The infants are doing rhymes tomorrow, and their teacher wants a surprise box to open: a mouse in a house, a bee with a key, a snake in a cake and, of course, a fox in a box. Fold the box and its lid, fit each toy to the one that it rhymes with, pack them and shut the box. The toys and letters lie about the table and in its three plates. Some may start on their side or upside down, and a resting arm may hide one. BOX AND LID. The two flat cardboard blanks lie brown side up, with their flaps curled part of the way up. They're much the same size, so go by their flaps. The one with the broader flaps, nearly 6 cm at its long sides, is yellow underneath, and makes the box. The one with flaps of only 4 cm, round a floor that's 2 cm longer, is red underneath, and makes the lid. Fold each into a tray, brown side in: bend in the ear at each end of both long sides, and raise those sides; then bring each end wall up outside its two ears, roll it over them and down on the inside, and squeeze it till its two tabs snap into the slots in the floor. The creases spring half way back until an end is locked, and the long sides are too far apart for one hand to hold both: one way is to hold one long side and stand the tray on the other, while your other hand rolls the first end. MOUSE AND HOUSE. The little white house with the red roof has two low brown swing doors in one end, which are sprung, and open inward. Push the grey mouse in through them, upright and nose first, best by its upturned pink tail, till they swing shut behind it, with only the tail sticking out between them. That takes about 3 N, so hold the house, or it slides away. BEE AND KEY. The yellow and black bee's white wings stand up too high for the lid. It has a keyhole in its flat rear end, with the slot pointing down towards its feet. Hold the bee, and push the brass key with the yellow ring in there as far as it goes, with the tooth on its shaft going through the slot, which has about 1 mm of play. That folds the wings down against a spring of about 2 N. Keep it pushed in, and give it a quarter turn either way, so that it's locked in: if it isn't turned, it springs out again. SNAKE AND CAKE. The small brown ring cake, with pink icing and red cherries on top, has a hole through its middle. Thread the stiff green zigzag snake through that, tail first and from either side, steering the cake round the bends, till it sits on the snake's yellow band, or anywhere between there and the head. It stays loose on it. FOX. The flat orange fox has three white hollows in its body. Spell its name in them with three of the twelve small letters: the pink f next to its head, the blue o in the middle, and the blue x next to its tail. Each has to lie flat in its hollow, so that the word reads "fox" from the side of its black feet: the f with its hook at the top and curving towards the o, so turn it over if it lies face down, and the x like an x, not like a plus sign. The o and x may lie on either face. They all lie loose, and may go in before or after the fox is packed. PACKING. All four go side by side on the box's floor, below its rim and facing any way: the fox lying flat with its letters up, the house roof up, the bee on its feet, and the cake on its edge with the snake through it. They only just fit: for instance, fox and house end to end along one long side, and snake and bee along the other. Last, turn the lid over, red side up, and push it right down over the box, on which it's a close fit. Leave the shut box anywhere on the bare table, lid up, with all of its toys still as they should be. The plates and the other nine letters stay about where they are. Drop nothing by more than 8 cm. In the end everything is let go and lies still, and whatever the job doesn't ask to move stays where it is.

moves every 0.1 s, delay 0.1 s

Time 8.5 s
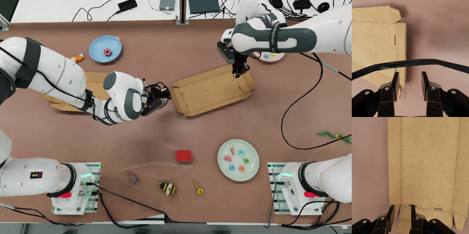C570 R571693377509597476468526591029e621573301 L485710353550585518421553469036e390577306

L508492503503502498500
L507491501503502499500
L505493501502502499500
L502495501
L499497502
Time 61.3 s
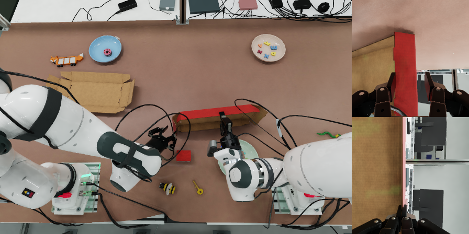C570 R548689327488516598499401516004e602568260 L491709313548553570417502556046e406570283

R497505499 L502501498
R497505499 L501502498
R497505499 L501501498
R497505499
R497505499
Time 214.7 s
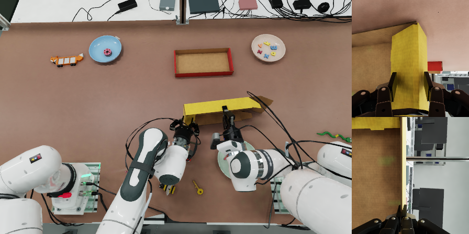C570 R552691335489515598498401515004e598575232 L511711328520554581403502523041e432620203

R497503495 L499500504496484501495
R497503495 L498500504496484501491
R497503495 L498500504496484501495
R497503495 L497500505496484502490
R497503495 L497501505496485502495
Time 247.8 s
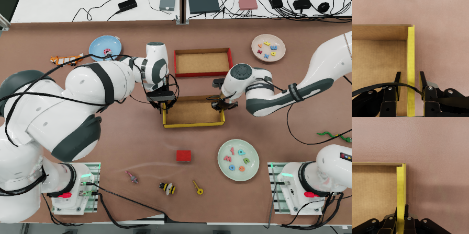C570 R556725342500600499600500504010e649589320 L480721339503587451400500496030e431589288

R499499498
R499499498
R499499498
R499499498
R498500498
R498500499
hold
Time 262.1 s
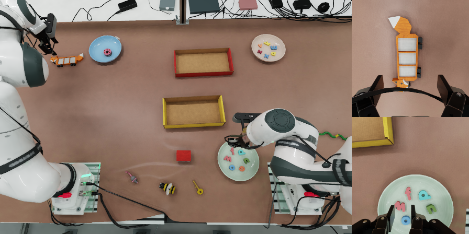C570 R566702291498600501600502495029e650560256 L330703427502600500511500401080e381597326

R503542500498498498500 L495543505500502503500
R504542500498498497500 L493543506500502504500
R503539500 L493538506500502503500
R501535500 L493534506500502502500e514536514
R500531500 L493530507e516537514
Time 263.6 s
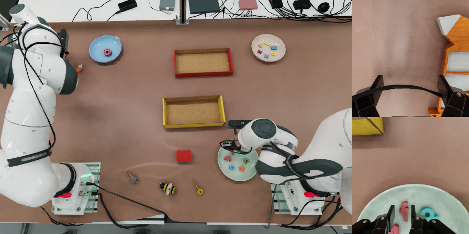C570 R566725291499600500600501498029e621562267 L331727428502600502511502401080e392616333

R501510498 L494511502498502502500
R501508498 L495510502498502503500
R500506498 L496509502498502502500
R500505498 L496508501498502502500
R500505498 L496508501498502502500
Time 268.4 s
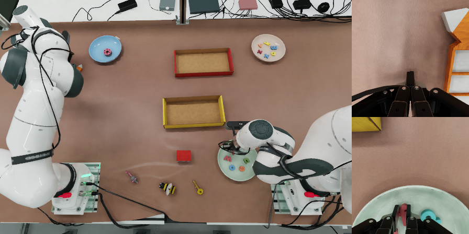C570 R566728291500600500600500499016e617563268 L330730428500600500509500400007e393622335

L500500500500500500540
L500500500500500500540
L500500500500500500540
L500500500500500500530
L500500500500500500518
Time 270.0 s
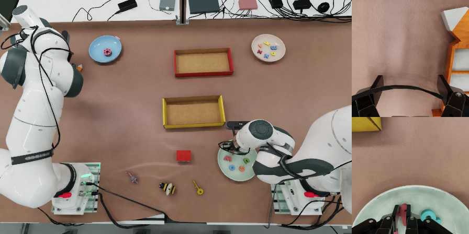C570 R566728291500600500600500499016e617563268 L329729429500600501509501400080e393621334

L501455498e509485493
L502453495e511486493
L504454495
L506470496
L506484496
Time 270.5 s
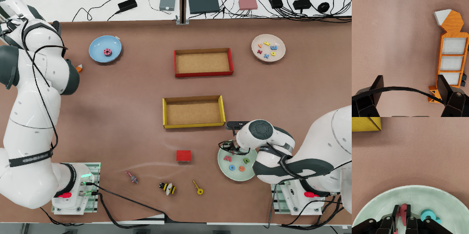C570 R566728291500600500600500499016e617563268 L328713429500600502509502400080e394615332

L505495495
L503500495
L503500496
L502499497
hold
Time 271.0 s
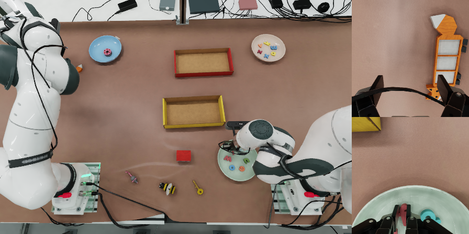C570 R566728291500600500600500499016e617563268 L330710428501600501509501400080e395613332

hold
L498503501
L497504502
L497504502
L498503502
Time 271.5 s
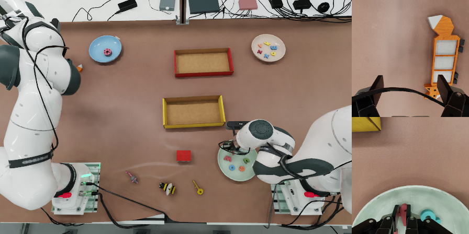C570 R566728291500600500600500499016e617563268 L330709428500600500509500400080e396613331

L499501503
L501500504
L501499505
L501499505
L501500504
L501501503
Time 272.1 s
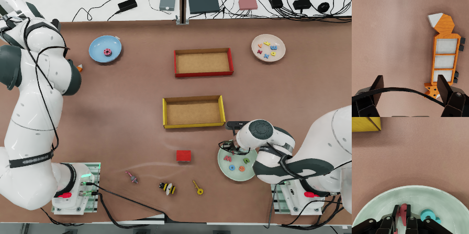C570 R566728291500600500600500499016e617563268 L329710428500600500508500400080e396614331

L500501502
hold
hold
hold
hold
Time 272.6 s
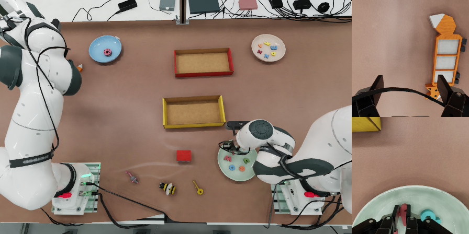C570 R566728291500600500600500499016e618563268 L330710428500600500509500400080e396614332

hold
R500487500
R500475500
R500463500
R500455501
R500440502500499502490
R500428502500497502490
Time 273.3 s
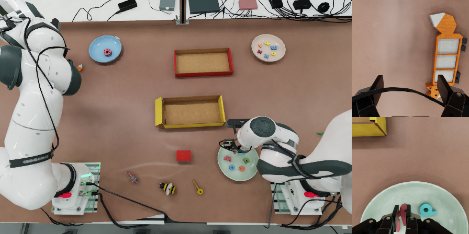C570 R566719291502600500600498500016e629560265 L329710428500600500509501400080e396614332

R496435508501490505490
R492446514501483508490
R489466519501477509490
R489482520501475508490
R486493522501470508490
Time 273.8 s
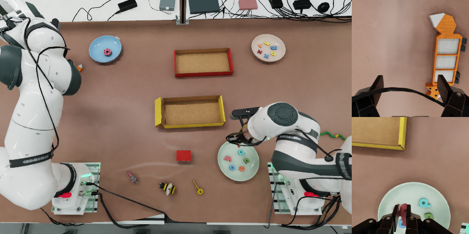C570 R564698296494600502599505515016e654561257 L329710428500600500509500400080e396614332

R482497524502466509490
R474497531503458512490
R470496536504452514490
R471496540508449515490
R473497543512449515490
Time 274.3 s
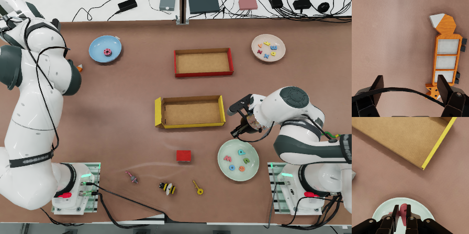C570 R561695306480598499578517560016e658562262 L329710428500600500509500400080e396614332

R476498543515449515490
R478499544517450515490
R479498544519450515490
R481496544521451516490
R483494541524453516490
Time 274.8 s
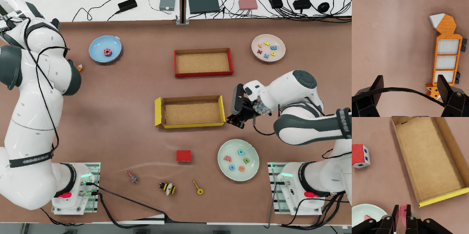C570 R556694319460592496520513597016e662565274 L329710428500600500509500400080e396614332

R484491538526454518490
R485488535527454519490
R486485534527454521490
R486483532529456521490
R486482532530458522490
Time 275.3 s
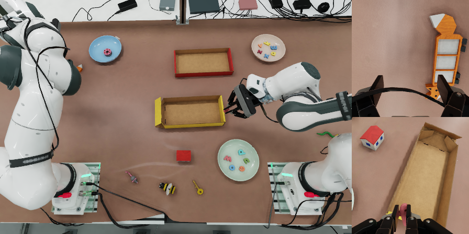C570 R554694331445584495460479589016e671573288 L329710428500600500509500400080e396614332

R486482530533460523490
R486483530535461523490
R488486525525474517490
R489488521515486512490
R491491519508494506490
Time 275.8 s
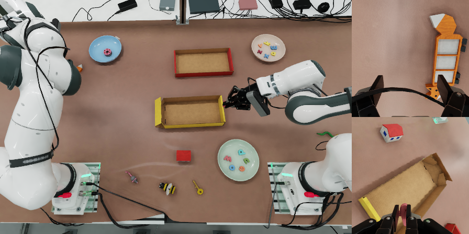C570 R553691336431572493436442550016e688589298 L329710428500600500509500400080e396614332

R494494518506498502490
R496497519505499500490
R498499519504500499490
R499499517504500499490
R500501512
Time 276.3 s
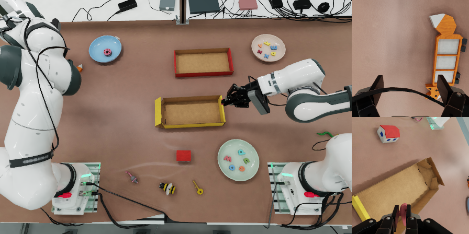C570 R550688338426567493437436544016e691594300 L329710428500600500509500400080e396614332

R501503507
R502504502
R503503500
R502502500
R502501500
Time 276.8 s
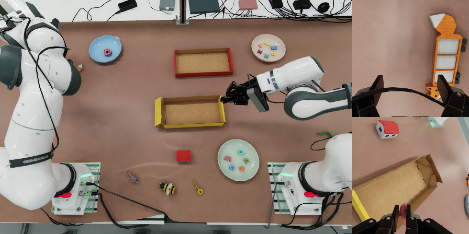C570 R550688341427568494437435542016e690594301 L329710428500600500509500400080e396614332

hold
hold
R500499498
R499499497
R499499497
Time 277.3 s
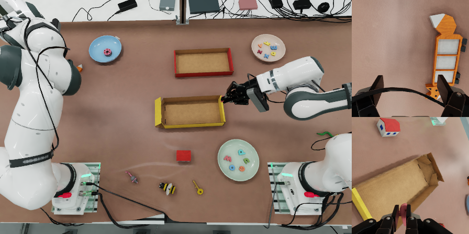C570 R550689341428569495436436542016e689593300 L329710428500600500509500400080e396614332

R499499497
R500499498
hold
hold
R499497505511489506490
R498495511522477512490
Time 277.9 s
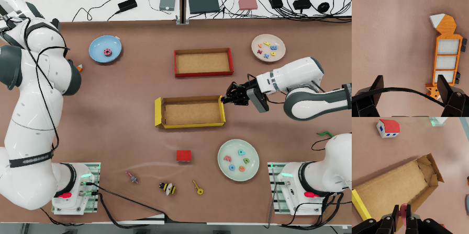C570 R550689341427568495436435541016e690594301 L329710428500600500509500400080e396614332

R498495511519480512490
R497494508510487511490
R496494503502493508490
R496495501500496506490
R498497501500497503490
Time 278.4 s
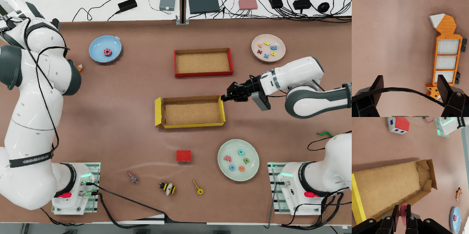C570 R550688343423564494436425519016e694601302 L329710428500600500509500400080e396614332

R500500502500497502490
hold
R500498501
R499497500
R499497499
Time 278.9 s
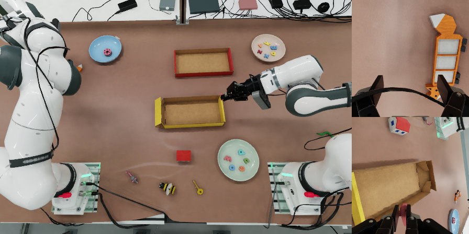C570 R550688344423563492437424517016e696605303 L329710428500600500509500400080e396614332

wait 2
R502501500
R502502500
R501502499
R501501499 L502504485
R501501499 L505508471
R501501499 L506510462
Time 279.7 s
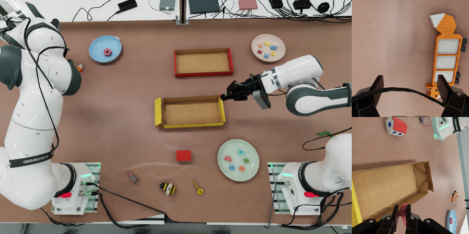C570 R550687344421561491438423517016e698607303 L329711428500600500509500400080e396614331

R501501499 L511511453
R501501499 L513510448
R501501499 L512507449501502498500
R501501499 L509514462501502498500
L506519475502502498500
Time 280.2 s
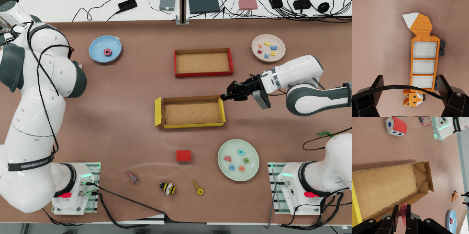C570 R550687344421561491438423517016e698607303 L331716414499600499511499401080e403610327

L503523487502503499500
L502523493502503499500
L500517495501503500500
L498515497501503500500
L495514497501503501500
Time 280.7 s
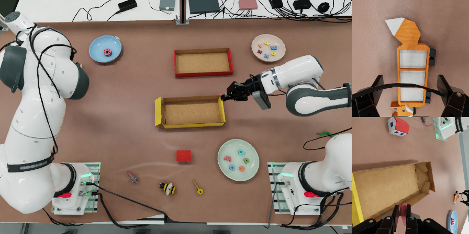C570 R550688343422562491437424516016e697606303 L334722410501600500511500401080e405609326

L494515498501503501500
L494516497501503501500
L494517497500503501500
L493514497500503502500
L493514498500503502500
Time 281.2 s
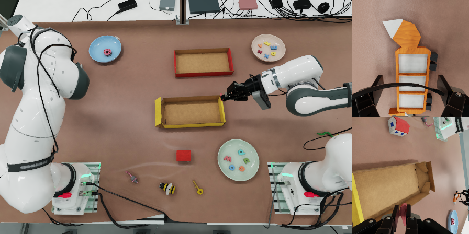C570 R550688343422562491437424516016e697606303 L334726410502600500511500401080e405610327

L493513499501503502500
L494512500501503501500
L493510500501503501500
L493508499500503501500
L493506500500503502500
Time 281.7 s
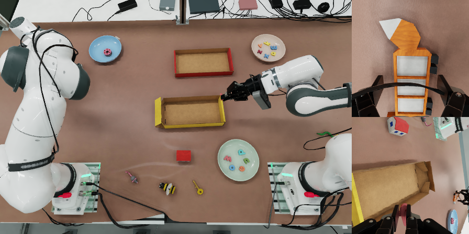C570 R550688343422562492437424517016e697606303 L334728409502600500512500401080e405611327

L494506500500503502500
L494506500500503502500
L494505500500503502500
L495503500
L496501501
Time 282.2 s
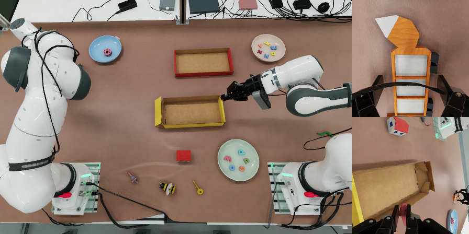C570 R550688343422562492437424517016e697606303 L333730409501600500510500400080e405613328

L498499501
L501498501
L502498500
L503498499
L502499498
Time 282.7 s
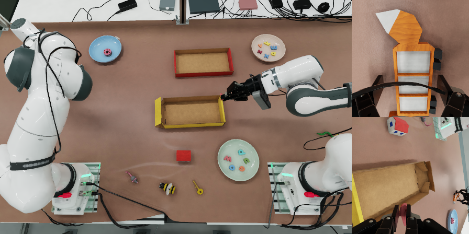C570 R550688343422562492437424517016e697606303 L332730410499600500508500400080e405614328

L502500497
L501500497
L501500497
L501500497
L501500497
L500500498
hold
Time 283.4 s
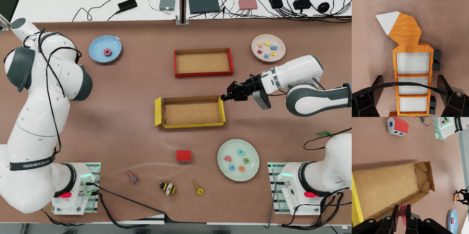C570 R550688343422562492437424517016e697606303 L332730410500600500508500400080e406614328

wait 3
L501500500
L501501500
L501501500500500499460
L501501500500500499460
L501501500500500500460
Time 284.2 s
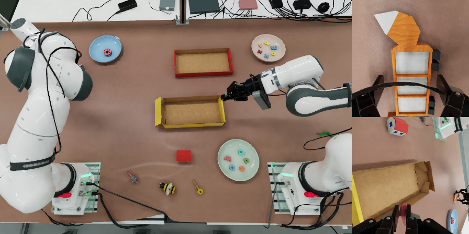C570 R550688343422562492437424517016e697606303 L332730409500600500509500400070e406614328

L500501500501500500460
L500501500501500500460
L500501500501500500460
L500501500500500500460
hold
